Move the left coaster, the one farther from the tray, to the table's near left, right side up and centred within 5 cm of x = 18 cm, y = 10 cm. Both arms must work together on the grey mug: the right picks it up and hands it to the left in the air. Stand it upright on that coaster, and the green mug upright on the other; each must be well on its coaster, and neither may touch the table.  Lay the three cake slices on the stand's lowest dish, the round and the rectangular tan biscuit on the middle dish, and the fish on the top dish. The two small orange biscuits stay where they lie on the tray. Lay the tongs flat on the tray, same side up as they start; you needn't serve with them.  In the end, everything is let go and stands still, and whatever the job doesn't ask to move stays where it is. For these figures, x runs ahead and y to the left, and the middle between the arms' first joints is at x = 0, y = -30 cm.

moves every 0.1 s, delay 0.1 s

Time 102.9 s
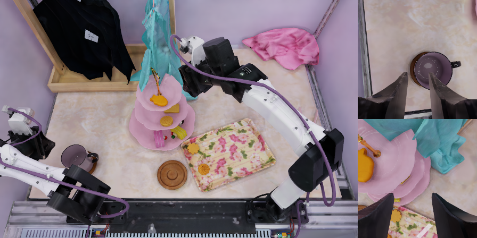C560 R507673386443560556573504569054 L391689342514560579599492488030

R558534543493502490500
R558530544495501492500
R559527545495501492500
R560526544494500493500
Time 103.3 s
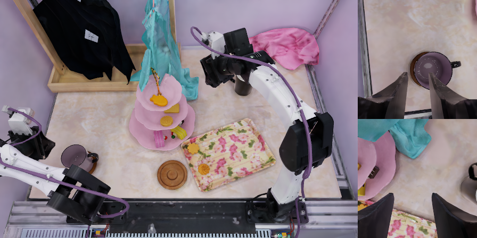C560 R527687402454571554578503563054 L391689342514560579599492488030

R558524541494500493493
R556521536493500494493
R544513528495501495492
R532504524497501497500
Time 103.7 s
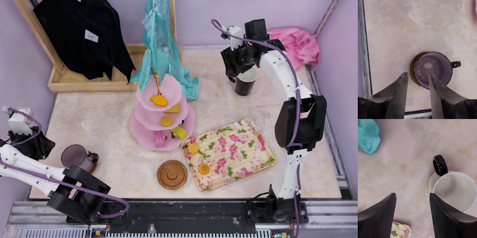C560 R546697418462576552582501558047 L391689342514560579599492488030

R516497510
R505493501
R501493494
R500493493
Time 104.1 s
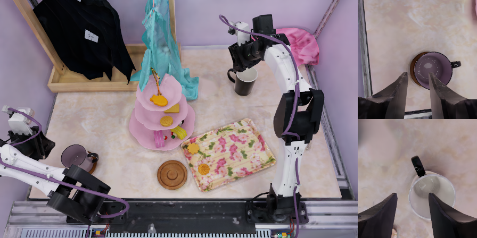C560 R553699424465577553583500556045 L391689342514560579599492488030

R500492494
R500492494
R500493495
R500496496
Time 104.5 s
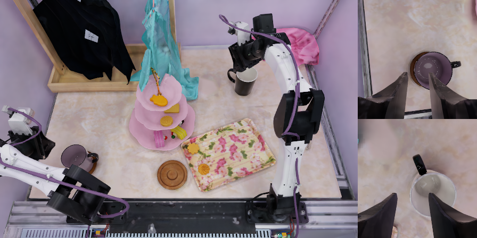C560 R552698423464578552582500557045 L391689342514560579599492488030

R501498497
R501499499
R501498501
R501498502
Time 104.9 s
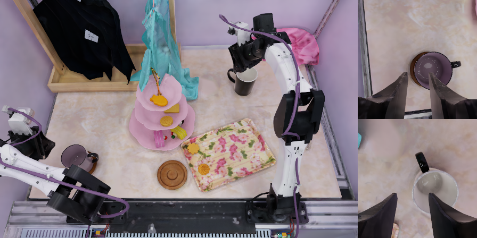C560 R552698422463579550582501558045 L391689342514560579599492488030

R501498502
R501499501
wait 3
R500508505504500500500
R499516510507500501500
R500528507506500501494
R500530503504500500494
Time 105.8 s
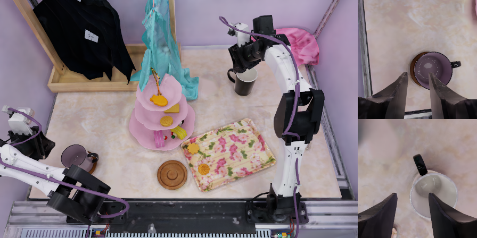C560 R552702423463578551582501558044 L391689342514560579599492488030

R501521501504500500495
R500513500504500500500
R500510498503500500500
R501511495502500500500
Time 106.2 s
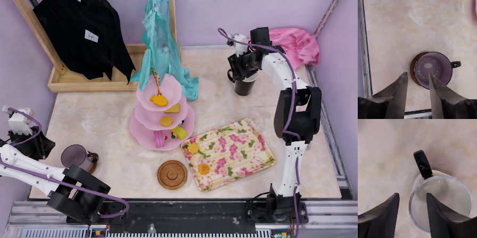C560 R553712422464579550582501558039 L391689342514560579599492488030

R501504496
R500499497
R500493499503500500500
R500492500503500500500
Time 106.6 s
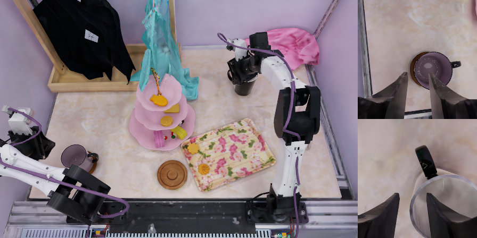C560 R553716421464579549582502558039 L391689342514560579599492488030

R501492499
R500492499
R500493498
R500495499
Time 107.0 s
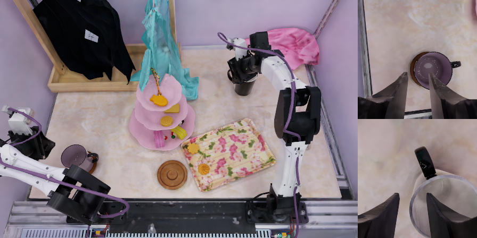C560 R553715421464579549582502558039 L391689342514560579599492488030

R500500499501500500461
R500503499500500500461
R500505499499500500475
R500505498498500500495
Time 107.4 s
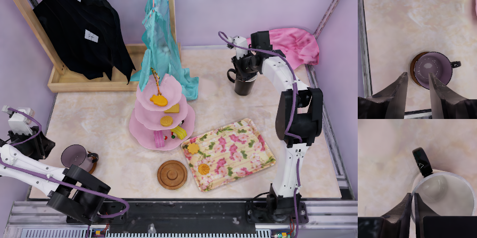C560 R553713421464577552582500558006 L391689342514560579599492488030

R500505499498500500495
R499505499498500500495
R500504499
R500504499
R500504499
R500504499
R500504499
R500504499
R500504499
R500504499
R500503499
R500503499
R500504499
R500504499
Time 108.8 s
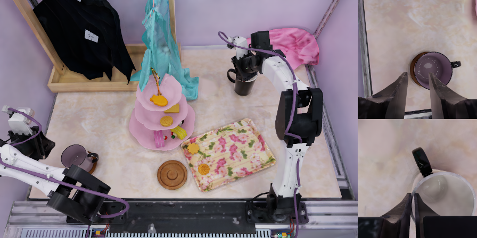C560 R553713421464577552582500558006 L391689342514560579599492488030

R500503499
R500503499
R500503499
R500503499
R500503499
R500503499
R500503499
R500491492496500500495
R501479485493500500495
R498459477492499499495
R494441471493499499495
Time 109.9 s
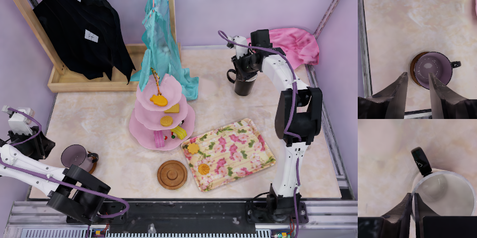C560 R553712420464580548581502558006 L391689342514560579599492488030

R480436465503498500495
R467434466516497501496
R457442452519495502496
R452443440520495502496
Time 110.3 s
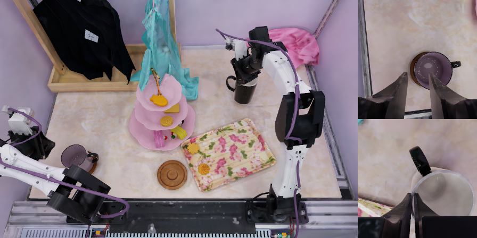C560 R550708407464586537580508559005 L391689342514560579599492488030

R454444441520496503496
R459451443520497502496
R462458443518499502496
R463464442517499502496
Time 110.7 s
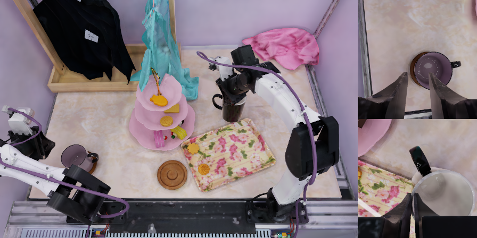C560 R535701381461585535573506568005 L391689342514560579599492488030

R462466443516500503496
R460467444516501504496
R454468448516501506496
R450472450515502506496
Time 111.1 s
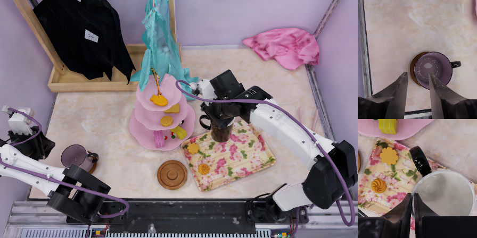C560 R524699360460585534567502574005 L391689342514560579599492488030

R441475456513501508496
R435477462513501509496
R432480472512501510496
R427481482512500512496
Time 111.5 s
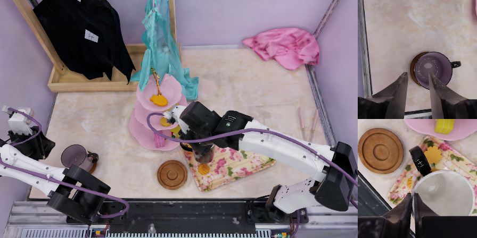C560 R505700336459586530557499582005 L391689342514560579599492488030

R439481494512501514496
R454483501511502516496
R470477509511504516496
R479473514511505515496
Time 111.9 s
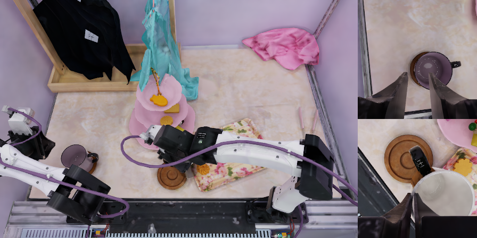C560 R492705327459587527552498586005 L391689342514560579599492488030

R483474515511505513496
R486475514510505512496
R486476514510505512496
R486476513509505512496
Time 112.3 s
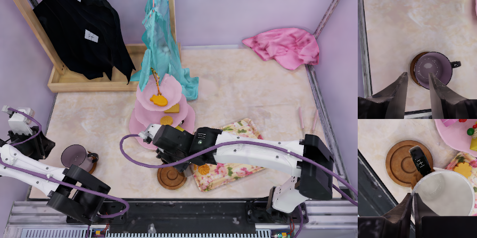C560 R491705328457586529553498585005 L391689342514560579599492488030

R487476513509504511496
R489478509507503510496
R492481506505501509496
R493485503503500507496
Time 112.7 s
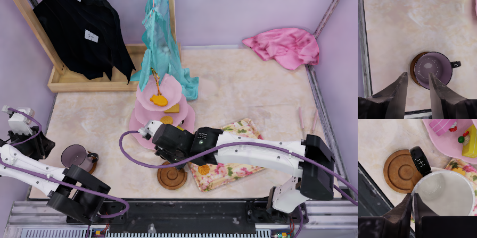C560 R489702331454581535556496583005 L391689342514560579599492488030

R496492501502500504496
R498500500
R500504499
R500505499
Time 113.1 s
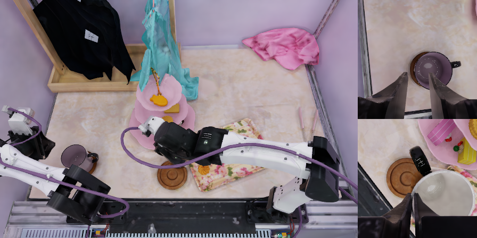C560 R487698332449577538557496582005 L391689342514560579599492488030

R501505499
R500504499
R500504499
R500503500
R500503500
R500503500
R500503500
R500503500
R500502500
hold
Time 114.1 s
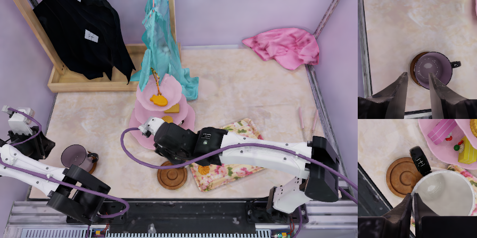C560 R487698332450578538557496582005 L391689342514560579599492488030

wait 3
R491503492500501501496
R482506485500502501496
R474511478500502502496
R469512475501503503496
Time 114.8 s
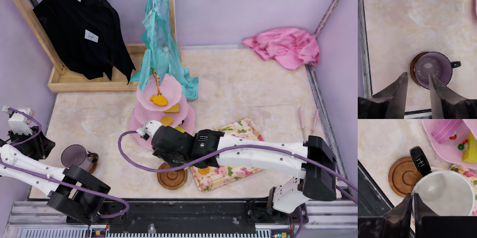C560 R485701329451579537556496583005 L391689342514560579599492488030

R474509484502503505496
R479506493502502506496
R487505501503503505496
R493508504503503504496
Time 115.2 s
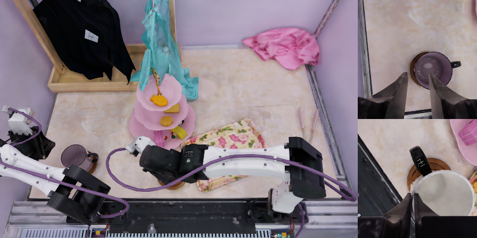C560 R478706321449579534554498584005 L391689342514560579599492488030

R500514504502503500496
R504516505502503499496
R503510505
R501504505
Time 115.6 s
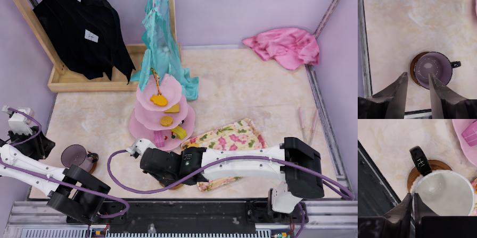C560 R478710321450579535554497584005 L391689342514560579599492488030

R502503504
R502503503
R502503502501501499526
R503503501500501499526
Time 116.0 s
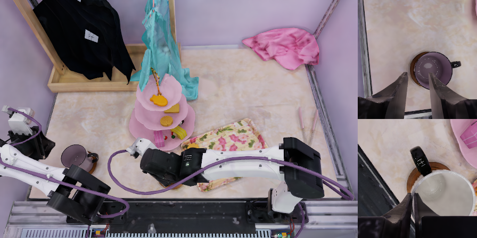C560 R477711322449577537555497583006 L391689342514560579599492488030

R504503501500501498523
R505504498499500497500
R506505497498499497500
R505505497498499497500
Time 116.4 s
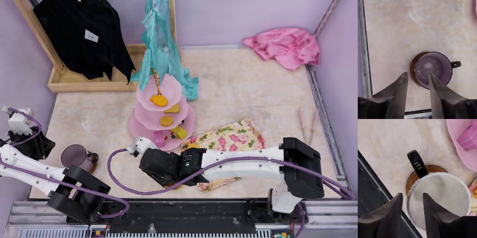C560 R477710323448576539556496583030 L391689342514560579599492488030

R505505497498500497500
R505504497498499497500
R503503497
R502502498
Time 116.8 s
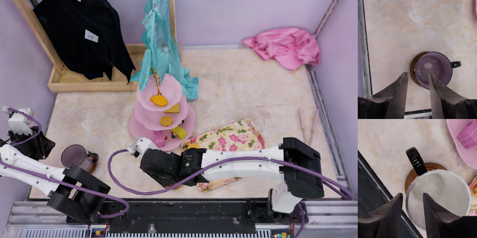C560 R478711322450577539556495582030 L391689342514560579599492488030

R500501498
R499500498
R498499499
R498499500
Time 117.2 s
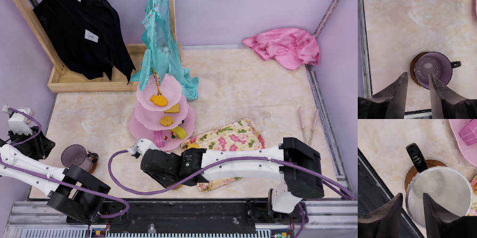C560 R479711322450578537556496583030 L391689342514560579599492488030

R498499500
R498499501
R498499501
R498499501
R498499501
R498498501
R498498501
R498497501
R498497501
R498497501
R498497501
R498498501
R499498501
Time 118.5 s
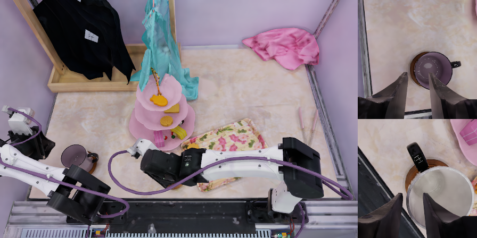C560 R478712322451579537555496583030 L391689342514560579599492488030

hold
hold
R505489499500500498500
R510480498499500495500
R520462500499502493500
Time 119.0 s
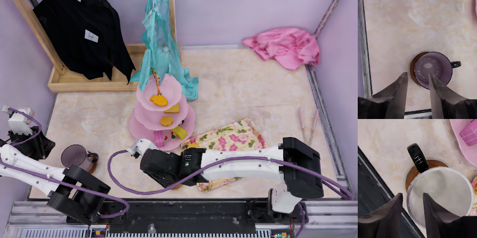C560 R478710322451579537555496583030 L391689342514560579599492488030

R530451501499504492500
R547463513501511498500
R563477525503518505500
R583497532503523505507
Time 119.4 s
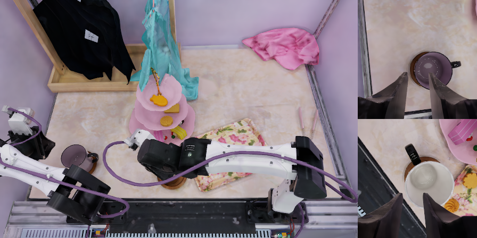C560 R482697323452579538558496582030 L391689342514560579599492488030

R592512533503525502507
R589518530502524500509
R587522527502522499500
R587523526501521499506
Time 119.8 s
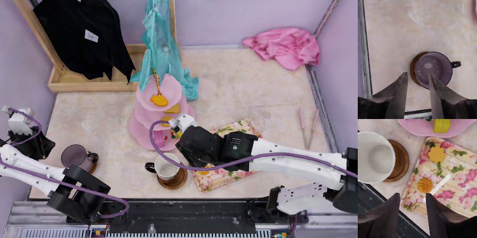C560 R505697332457576549573497568037 L391689342514560579599492488030

R587523525501519499500
R584524523501516499506
R580525521500513499500
R575525521500510499506
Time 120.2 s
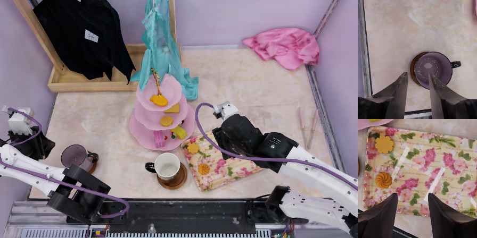C560 R537701343472573562590499543045 L391689342514560579599492488030

R570523523501508500500
R568521526503508500505
R567519529505507501500
R570517532506509501506
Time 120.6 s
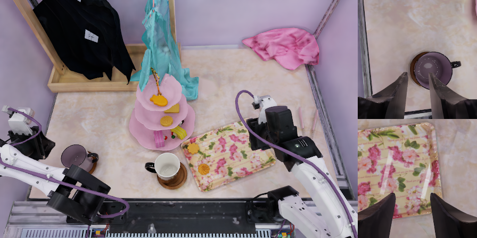C560 R564706352488573568598498520050 L391689342514560579599492488030

R573516536507510500500
R576518536506512499506
R577519535506513499500
R574516532506514499505
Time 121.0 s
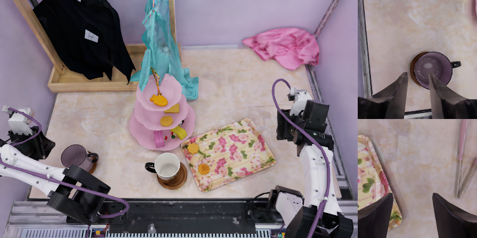C560 R588710360502572570600498499056 L391689342514560579599492488030

R572510531507514499500
R555505525506511499500
R541502518504508500500
R520498512504503500500
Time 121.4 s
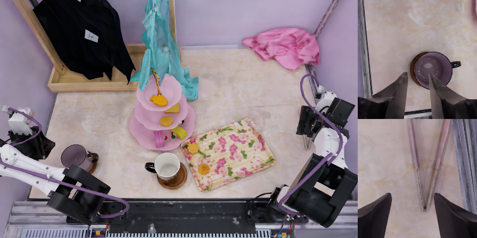C560 R613720366515574565597500478060 L391689342514560579599492488030

R507497508503500500500
R500496506503498500500
R498496505503498500500
R498496505503498500500
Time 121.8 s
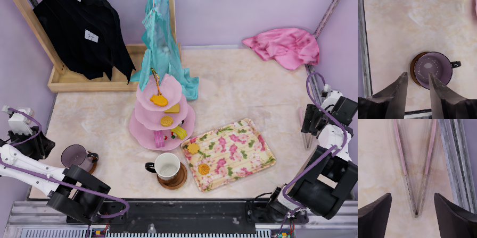C560 R617720367517574565597500475060 L391689342514560579599492488030

R498496505503498500500
R499496504503498500500
R499497503
R499498502
hold
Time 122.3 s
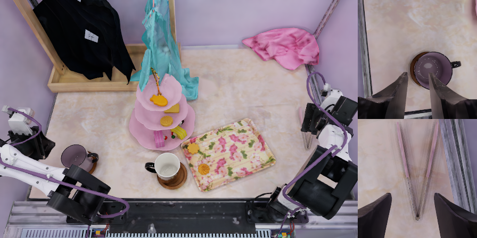C560 R617720368516572567597501476060 L391689342514560579599492488030

hold
hold
hold
R507505509502500498500
R513511518504499497500
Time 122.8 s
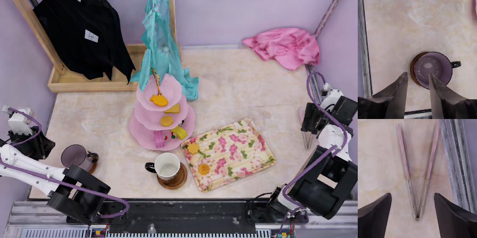C560 R617719369516572568597500477060 L391689342514560579599492488030

R513519519503500497500
R510526516
R506524509500500500500
R502524504
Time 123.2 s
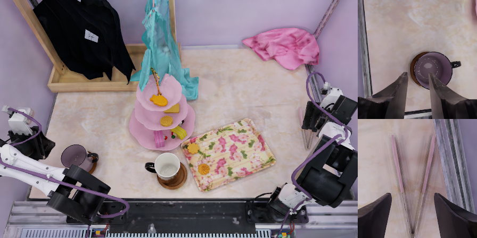C560 R620723374517569570597499477060 L391689342514560579599492488030

R498526500
R496527499497500502500
R494529496496500503500
R492530495495500503500
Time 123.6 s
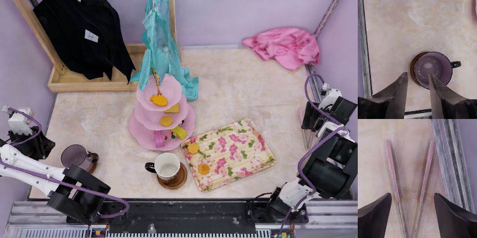C560 R622727376518569571597498477060 L391689342514560579599492488030

R492525493495500503500
R492520493496500503500
R494515493496501502460
R493513493497501502460
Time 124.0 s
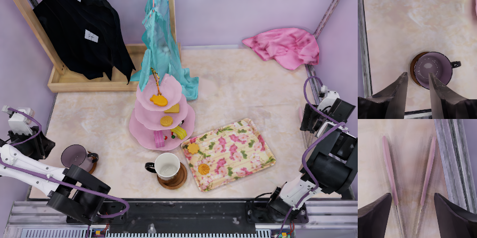C560 R622731376517570570597499477055 L391689342514560579599492488030

R492514493496500502460
R493515492496501503478
R494513492496501502483
R496510494497501502500
